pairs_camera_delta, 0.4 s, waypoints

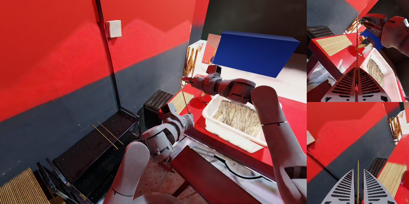R 194 -132 751, -38 -27 88, 84 29 45, 24. L 186 69 638, 52 -13 84, 72 -47 -52, 4. Base. Camera 642, 0 -78 -63

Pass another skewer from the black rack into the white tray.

R: position x=-23 y=+23 z=+26 rotation rx=-0.1 ry=+0.1 rz=-0.1 grip=+1 | L: position x=+0 y=+0 z=+0 grip=-4 | base forward=+0 left=+0 turn_left=+0.0
